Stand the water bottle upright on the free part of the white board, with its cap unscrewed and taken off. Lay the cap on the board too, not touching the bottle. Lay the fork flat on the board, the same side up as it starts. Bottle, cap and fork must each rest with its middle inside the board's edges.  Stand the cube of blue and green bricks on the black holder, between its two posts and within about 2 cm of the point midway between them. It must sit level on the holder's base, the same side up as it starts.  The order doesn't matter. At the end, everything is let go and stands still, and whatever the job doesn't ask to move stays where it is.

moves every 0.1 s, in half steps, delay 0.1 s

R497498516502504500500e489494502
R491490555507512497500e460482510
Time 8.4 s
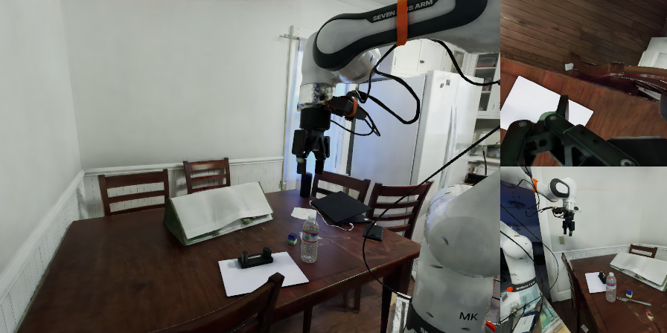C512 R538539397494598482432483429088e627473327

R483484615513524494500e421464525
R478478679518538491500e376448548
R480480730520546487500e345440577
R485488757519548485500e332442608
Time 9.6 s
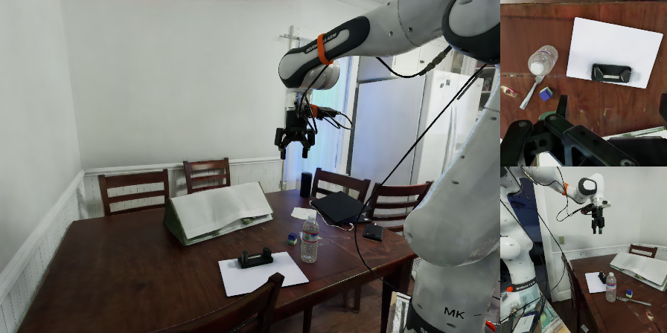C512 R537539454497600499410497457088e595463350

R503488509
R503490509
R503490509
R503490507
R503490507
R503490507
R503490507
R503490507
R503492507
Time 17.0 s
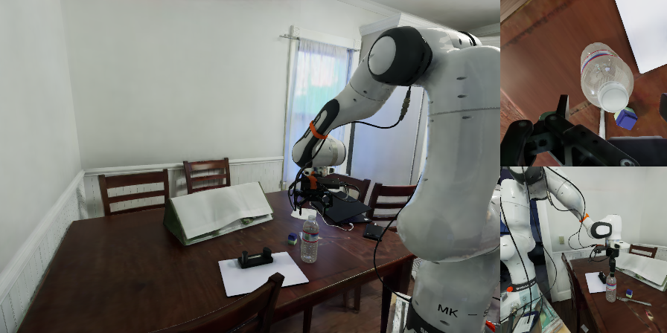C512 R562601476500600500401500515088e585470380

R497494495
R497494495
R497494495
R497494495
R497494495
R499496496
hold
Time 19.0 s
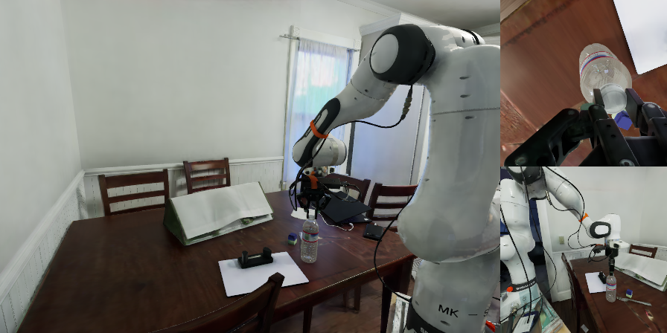C512 R562600476499600501401499514028e586469379

R500500502500500500472
R500500502500500500472
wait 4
R500476502
R500450502
R481424491500508500490
R463398480500516500490
R439402465500526500490
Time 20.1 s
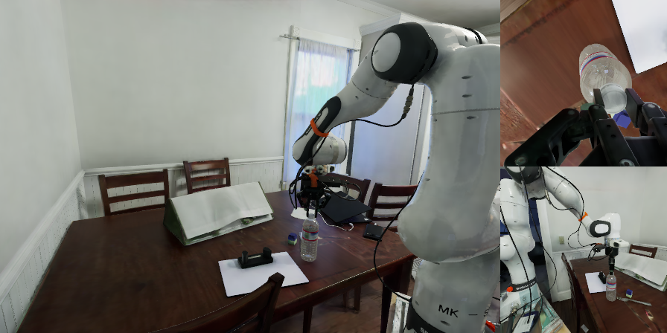C512 R561597475499600501401499514028e586468377

R422416457500530498490
R422438455498530498490
R425458451499530496490
R427468449499532496490
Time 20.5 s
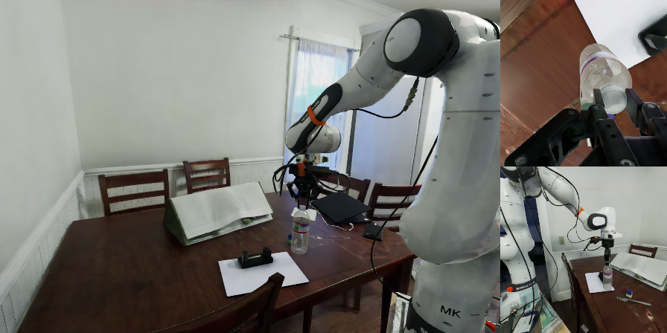C512 R549588471497600501403497526028e587466371

R437472453499532494490
R435472451499532494490
R433472450501534494490
R439472453501532494490
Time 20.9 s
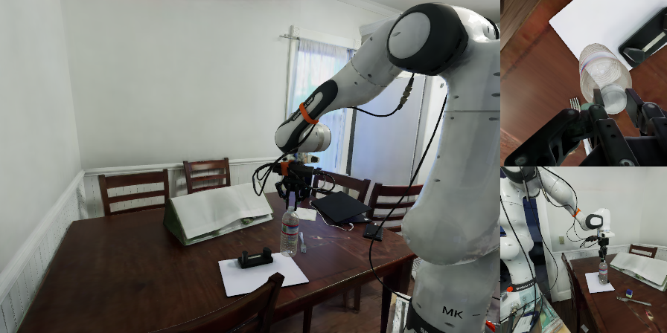C512 R536587463497600501409497540028e585466368

R435474453501532494490
R433474450501532494490
R439476455501530494490
R437476455501532494490
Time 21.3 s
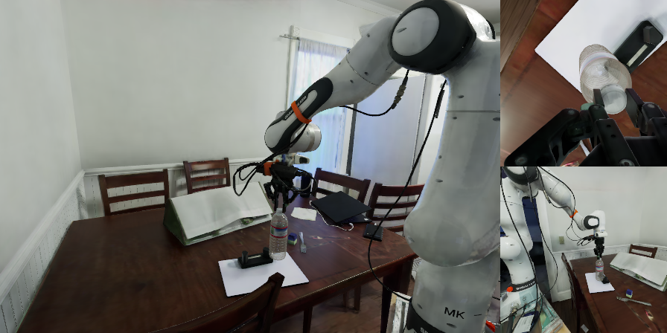C512 R526586457497600501414497551028e584466367

R433478454501534494490
R438478459501532494490
R432480460501532494490
R427482461501532494490
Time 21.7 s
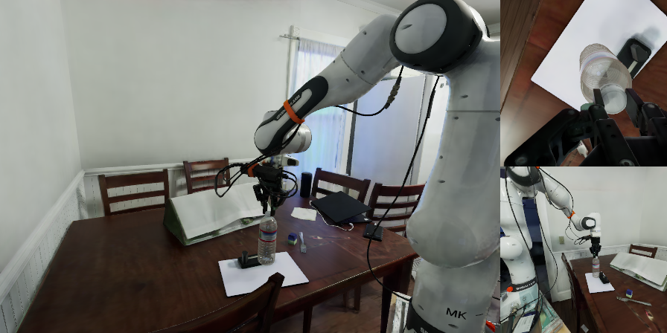C512 R515586450497600500422498562028e582466366

R430484468503532494490
R424490469501532494490
R424496471501532494490
R425500477501530492490
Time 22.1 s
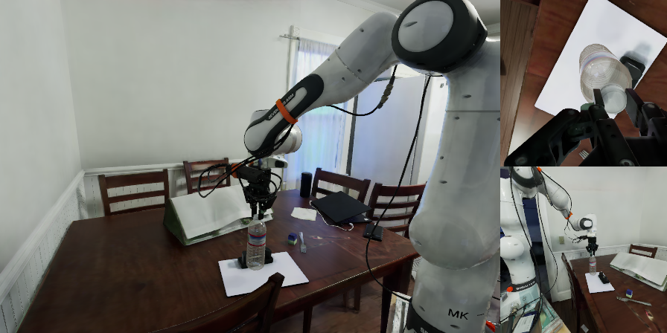C512 R505586442497600500431498573028e580466365

R434506483503530492490
R443508490503528494490
R452508496503526494490
R459504501503524496490
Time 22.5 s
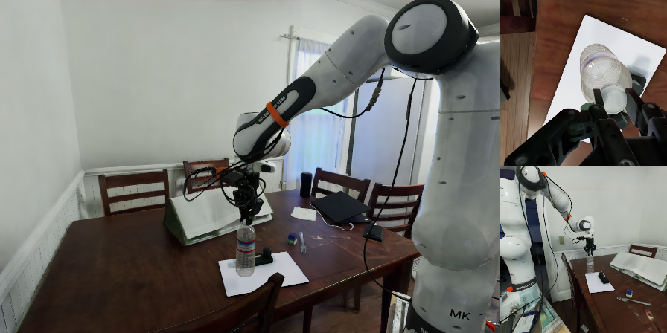C512 R496589437499600500441500580028e577467367

R466500507505518497490
R474502512505514497490
R479502515505510497490
R483506515505510497490
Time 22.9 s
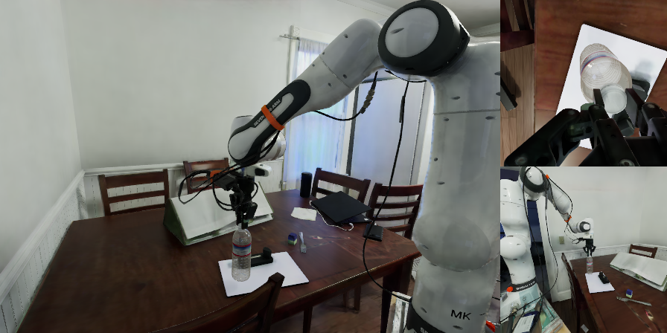C512 R493591435499600499447501585028e574468369

R485506516505508497490
R485508516507508497490
R486504514507508497490
R486498514506506499490
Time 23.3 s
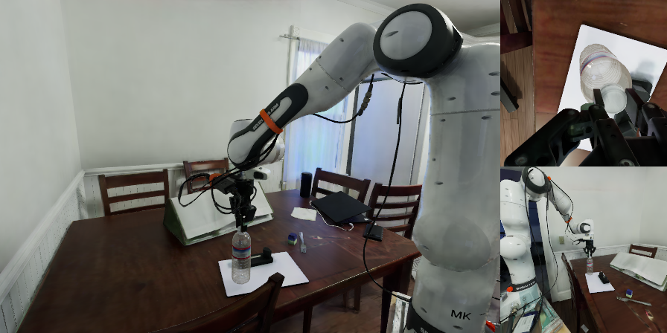C512 R493594435500600499448501586028e573469370

R488492512504506499490
R488490512504504499490
R490488512504504499490
R490488512504504499490
R490488512504504499490
R490488512504504499490
R490488512504504499490
R490488511505504497490
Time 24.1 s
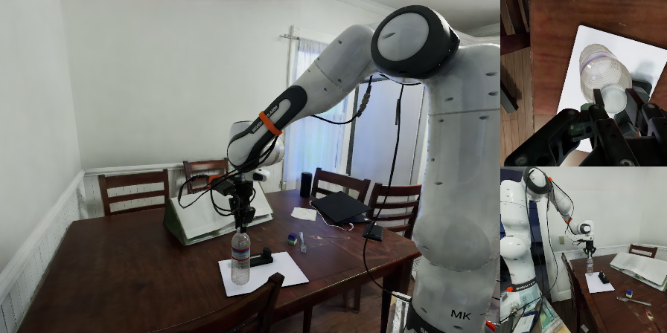C512 R492594436500600500449500586028e573469370

R493492507
R495496503
hold
hold
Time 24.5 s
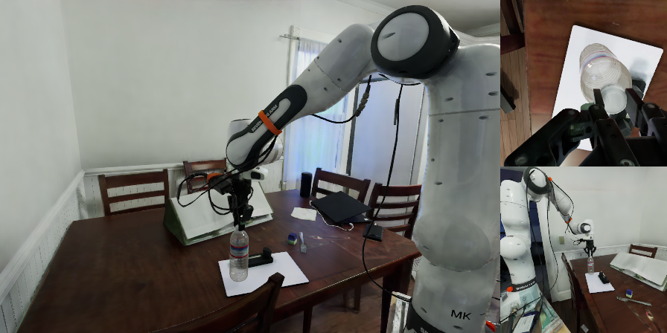C512 R491593437500600502450498587028e573469371

hold
hold
hold
hold
hold
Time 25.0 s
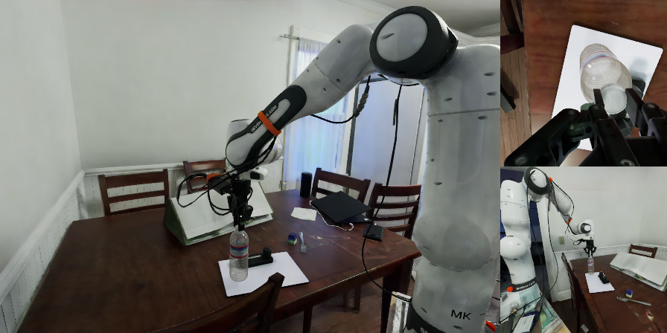C512 R491593437500600502450499587028e572469371

R502520498
R502544500
R502556500
R500560502
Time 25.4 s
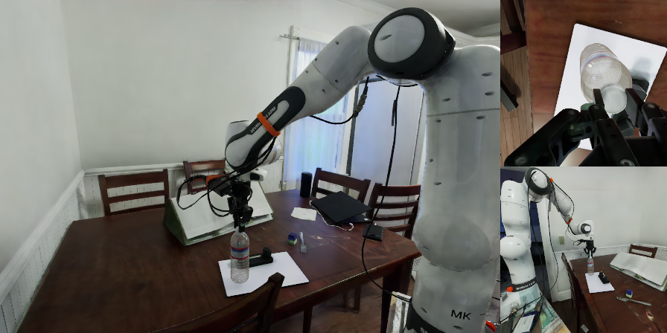C512 R491596437502600501450500587028e572470372

R497552504
R498546502
R500548498501484504490
R503550496500468502490
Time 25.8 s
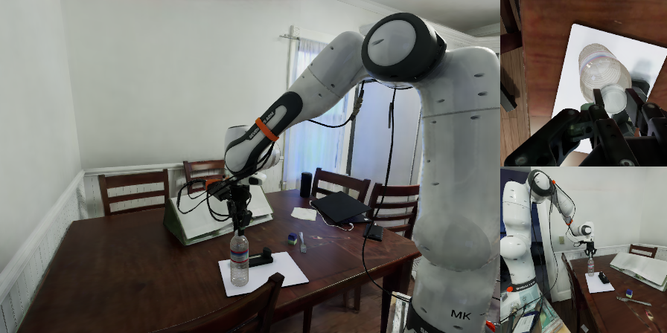C512 R490598438502600502450500587028e570471373

R505550495499422504490
R505550495497384504490
R507550495497356504490
R507550495498348502490
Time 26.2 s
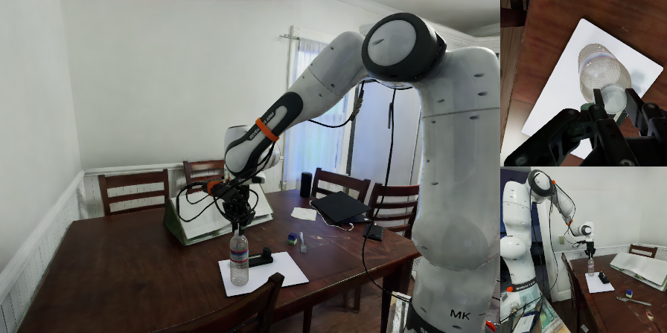C512 R490598438501600502423500564028e570471374

R505550493498382502490
R506540491498410502490
R506528491497430504490
R506524491497434504490
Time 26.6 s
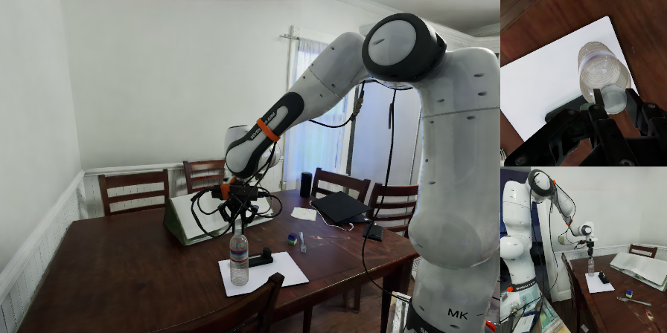C512 R490598438501600502401500513028e571471374

R507518493497438504490
R507518493497408504490
R507520493497378504490
R507520493498360502490
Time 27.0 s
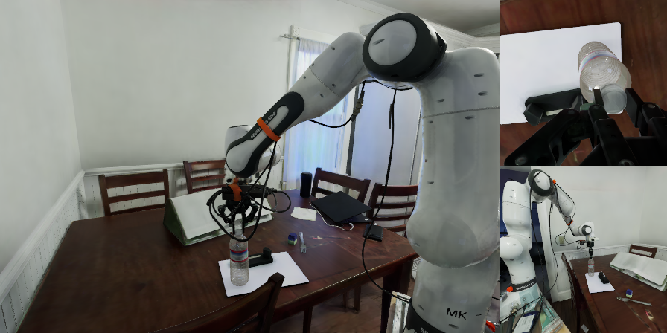C512 R490598437500600501403501476028e571471375

R507520493498388502490
R505520493498382502490
R505518493498400502490
R505516493498412502490
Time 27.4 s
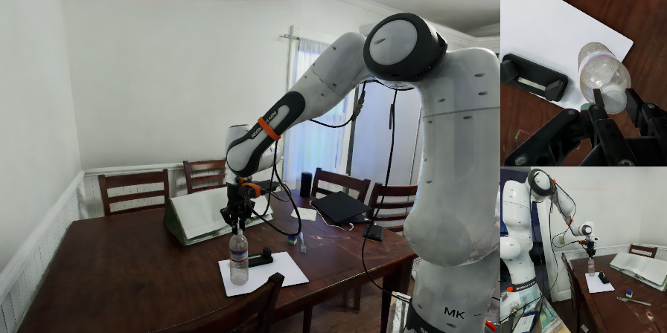C512 R491597437500600501432500426028e572471375

R507518493498394502490
R508518491498370502490
R508520491498354502490
R508522491498386500490
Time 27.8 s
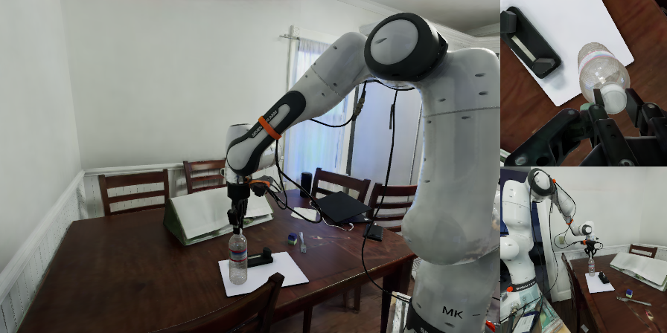C512 R491597438499600500479500402028e572471375

R508522491498380500490
R508522491498368500490
R508522489496350499490
R508510489496370499490
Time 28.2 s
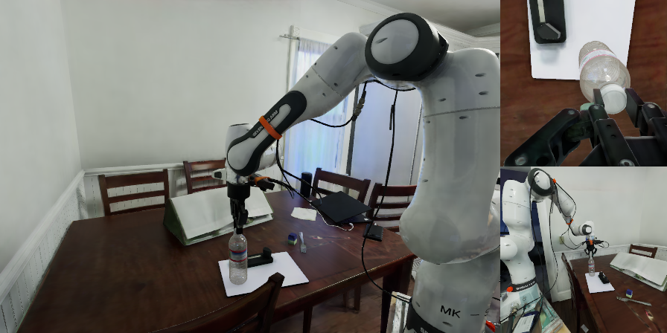C512 R491597438500600500539500408028e573471376

R508498491496396499490
R506484491496434499490
R505474493498462500490
R508478491498480502490
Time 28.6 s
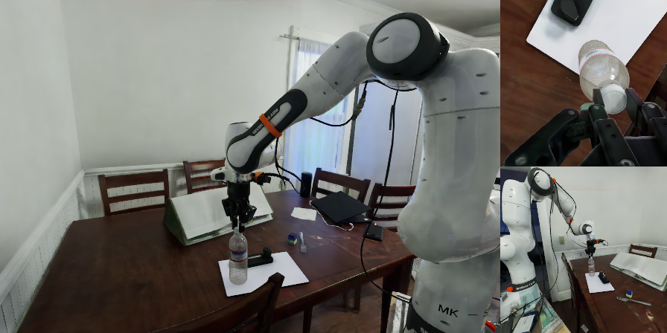C512 R491595438501600499577499436028e574471376

R508488489498488502490
R510500488498492502490
R510506488496494501490
R510508488495496503490
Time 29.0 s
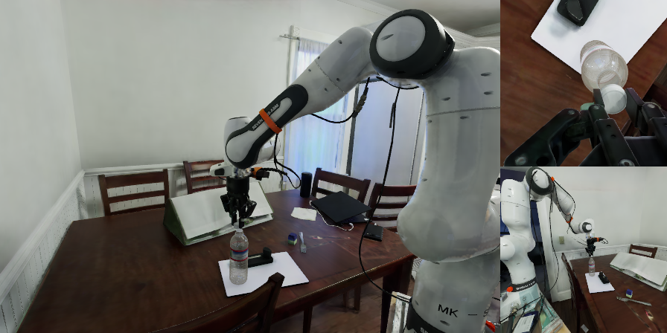C512 R491592439501600500580499440028e574470374

R510508488495496503490
R510508488495496503490
R508508487495494503490
R508508487495494503490
R510508488
R510508489
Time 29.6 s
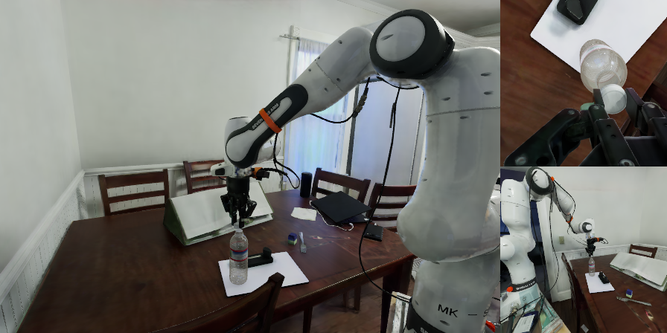C512 R491592438501600500580499441028e574470375

R510508488
R510508488
R510508488
R510508489
R510508489
R510508491
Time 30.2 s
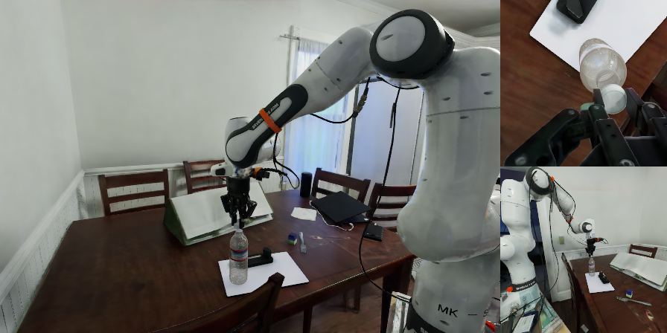C512 R491592438501600499581499441028e574470375

R508506491
R508506491
R508506491
R507504493
R507504493
R507504493
R507504493
R507504493
R505504495
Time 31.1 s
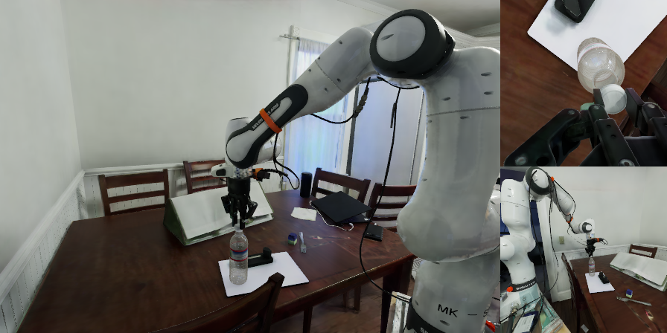C512 R492593437501600498581498441028e574470374

R503502496
hold
hold
R495502503
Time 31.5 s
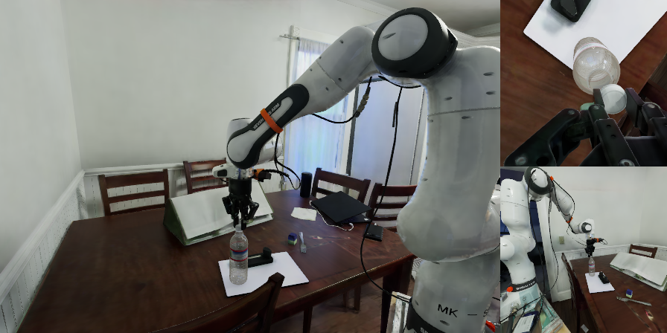C512 R493593437501600498581498442028e575469374

R495502503
R495502503
R510496514502512502490
R524490526502524502490
R543500544502532500490
R558514556502536500490
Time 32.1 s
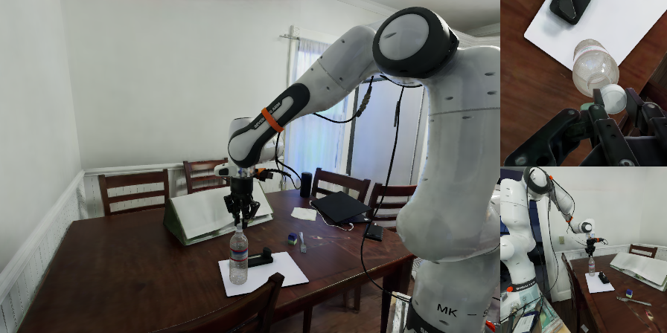C512 R494592438500600498579498438028e575469373

R558522554502534500490
R558536556502534500490
R556544556502532500490
R554550556502532500490
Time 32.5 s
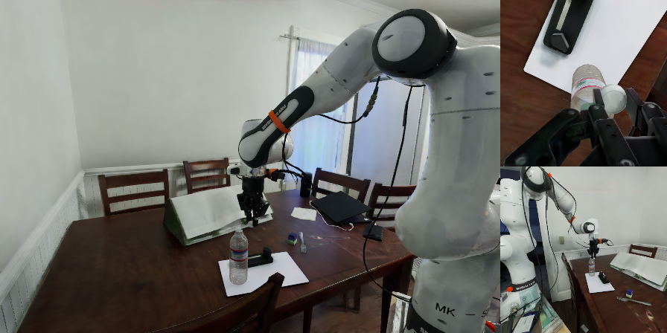C512 R505595447500600498567499426028e577469375

R553558558500532500490
R553564562500532500490
R553568562500532500490
R550572563502532498490
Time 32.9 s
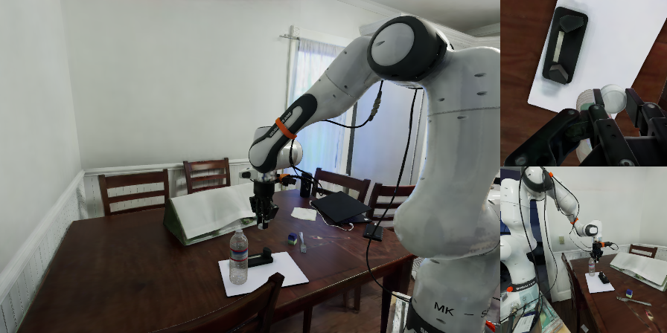C512 R513600454499600498558499418028e578470378

R550574563502532498490
R549576561503530496490
R549580561503530496490
R547582561503530496490
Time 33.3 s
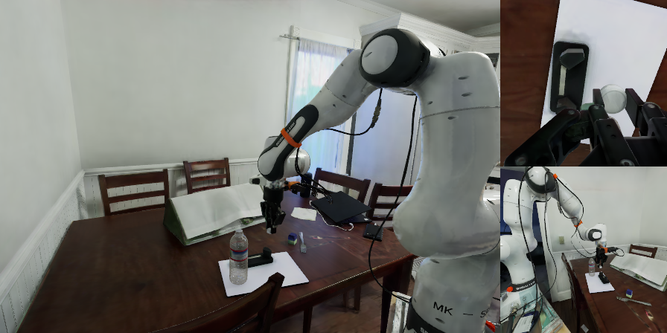C512 R522609461498600498545499411028e579473385

R545582560503530496490
R541588560500530498490
R536592561500530498490
R533592560503528496490
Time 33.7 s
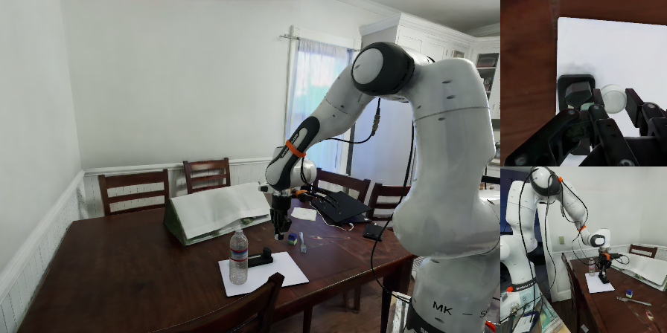C512 R531619468498600498530499405028e579477393

R524596553503530496490
R515594543503530496490
R508588536501528496490
R501566531501520496490
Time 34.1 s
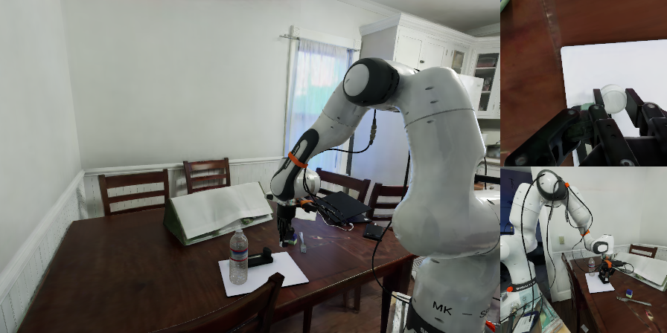C512 R536629472497600498518498402028e579482400

R496558526503512494490
R492552523503508494490
R491550519503504494490
R491548517503504494490
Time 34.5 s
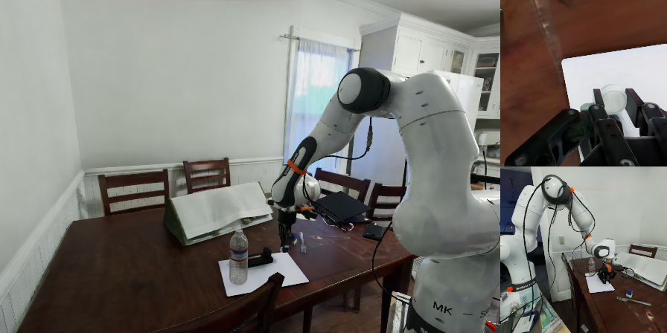C512 R536635473497600498512498401028e578486404

R493546517503502494490
R495544517503502494490
R497544516503502494490
R497544516503502494490
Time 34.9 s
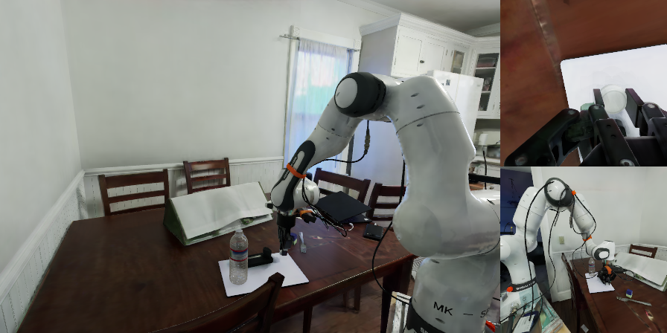C512 R536638473497600497512498401028e577488406

R497540516503502494490
R495534515503502494490
R495528515503502494490
R495524515503502494490
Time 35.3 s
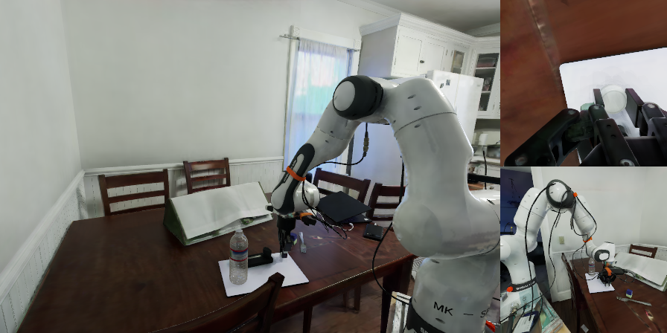C512 R536641473497600497512498401028e576490407

R495522515503502494490
R495522515503502494490
R496522512
R497518508
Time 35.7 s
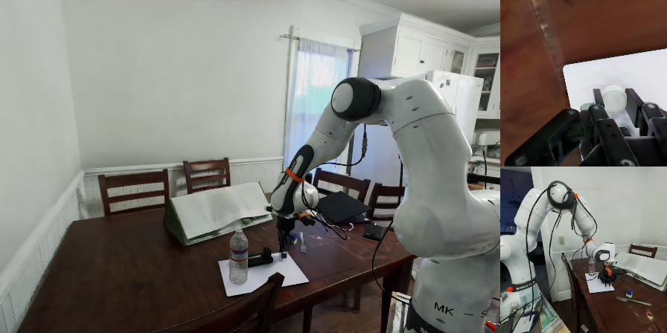C512 R536642474498600498511498401028e576491408

R499510506
R501504504
R502500502
R502498502
